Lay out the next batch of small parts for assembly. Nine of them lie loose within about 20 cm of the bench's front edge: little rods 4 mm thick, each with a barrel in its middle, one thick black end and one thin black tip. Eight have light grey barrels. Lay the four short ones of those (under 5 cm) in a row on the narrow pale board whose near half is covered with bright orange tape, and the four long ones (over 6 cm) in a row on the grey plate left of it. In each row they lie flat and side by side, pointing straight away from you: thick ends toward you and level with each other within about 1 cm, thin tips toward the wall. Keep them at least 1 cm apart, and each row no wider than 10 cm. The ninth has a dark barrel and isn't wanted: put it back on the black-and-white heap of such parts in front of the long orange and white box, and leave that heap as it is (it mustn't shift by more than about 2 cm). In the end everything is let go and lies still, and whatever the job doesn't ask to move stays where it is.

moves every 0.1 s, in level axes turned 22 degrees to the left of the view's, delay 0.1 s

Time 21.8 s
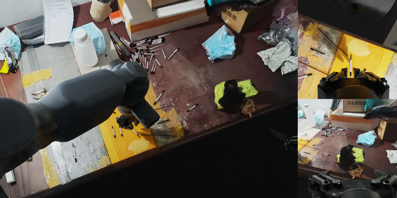C565 R591643296479559578597502525103e587596149 L496672338500600500405500469015e435539306

hold
L499505498
L499511496500501500500
L499512496
L498511497e494513500
L499507500e493513500
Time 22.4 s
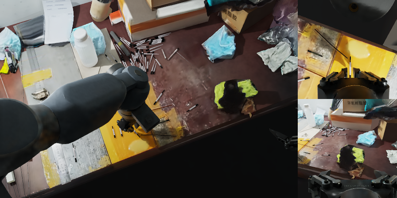C565 R591643296479559578597502525103e587596149 L496676337499600501404500470015e435541306

L500505499
L500503500500500499485
L499503499500500500485
L497501499499500500492
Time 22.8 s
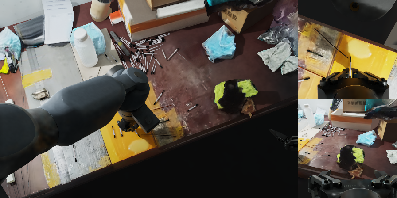C565 R591643296479559578597502525103e587596149 L497677337500600501405501470004e433544306

L498499499e494505499
L498491499e491501498
L500483499
L501487500
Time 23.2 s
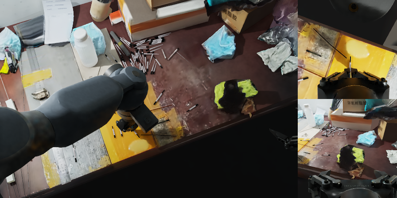C565 R591643296479559578597502525103e587596149 L496674337500600500405500470004e431544306

L501495500
L500500498
hold
hold
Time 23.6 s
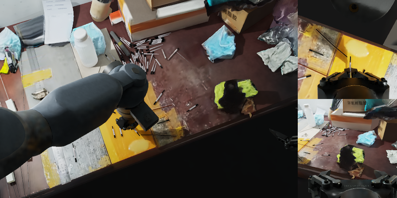C565 R591643296479559578597502525103e587596149 L496673337500600500405500470004e430543305

L496497499500495500497
L493495500500489500497
L487494501501477500497
L483494501501468500497
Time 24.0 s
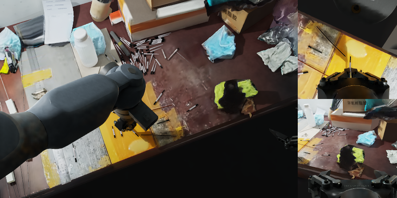C565 R591643296479559578597502525103e587596149 L493672337500600501412500452004e426543304

L477496499500460500497
L475497499500454500497
L474500499499453500497
L475500499500454500497
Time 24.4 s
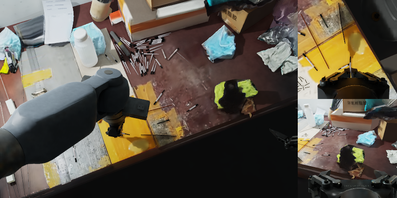C565 R591643296479559578597502525103e587596149 L482670337499600500461500408004e418543300

L474501500500453500497
L473500499500453500497
L462497506502446503497e531435501
L452497508502438504497e523447496
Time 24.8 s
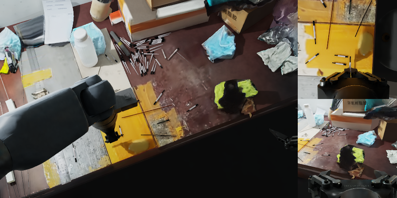C565 R591643296479559578597502525103e587596149 L477671335503600498514497401004e417536298

L447498507501433505497e509463493
L445499506501429505497e496476490
L445501504500429505497e491485490
L447504500499430504497e488491490
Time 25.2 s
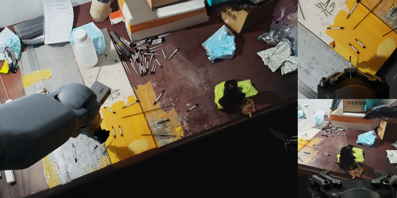C565 R591643296479559578597502525103e587596149 L465671337503600500574498433004e418527297

L455507498498442503497e489496493
L463509496498455503497
L479509499500478502497
L494509501500494501497
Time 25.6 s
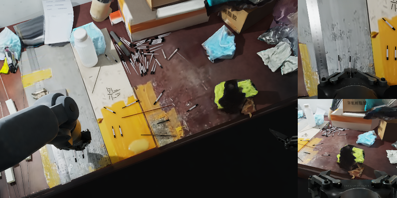C565 R591643296479559578597502525103e587596149 L452674336500600500599500487004e415527295

L498509500
L498508501e495511501
L499506501e493510499
L499505500
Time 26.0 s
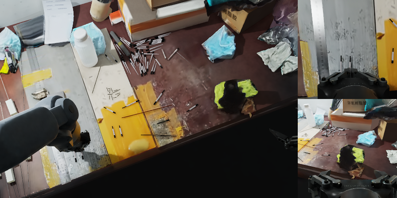C565 R591643296479559578597502525103e587596149 L452677336500600499599500488003e414529295

L500502500500500500514
L499500500500500500513
L500500501500500500510
hold
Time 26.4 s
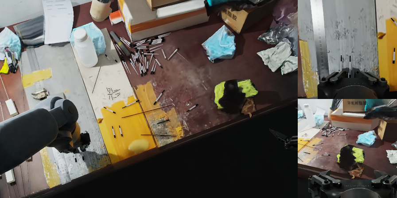C565 R591643296479559578597502525103e587596149 L452677336500600499599500489015e414530295

hold
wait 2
L500493500
L500486500
L509484505501507500500
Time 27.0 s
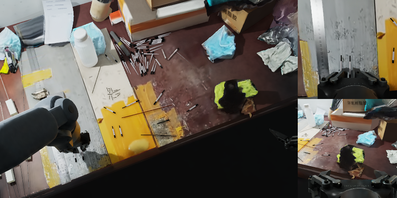C565 R591643296479559578597502525103e587596149 L452675336500600499599500488015e415529296

L518487508500514500500
L535490514500525500500
L543492522501534500500
L552496524500538499500
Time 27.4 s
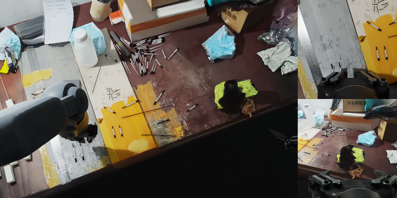C565 R591643296479559578597502525103e587596149 L464670342499600499588500453015e424527299

L553500526500540499500e570492520
L551500529501542501500e566500516
L549500531502541501500
L547503527501536500500
